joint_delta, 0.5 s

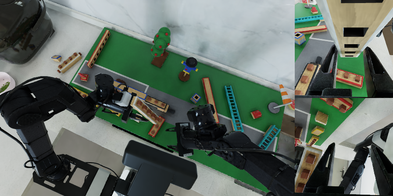R joints 45 97 -69 30 17 108, 228 -49 155, -14 55 -83, -90 -41 -12, 49. L joints -24 103 -29 -65 -61 22, 278 55 185, 3 -100 -8, -100 -4 9, 31. Camera 179 19 740, 27 10 -96, 35 -94 0

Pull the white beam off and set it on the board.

R431468542395634639501 L495499502496499498469
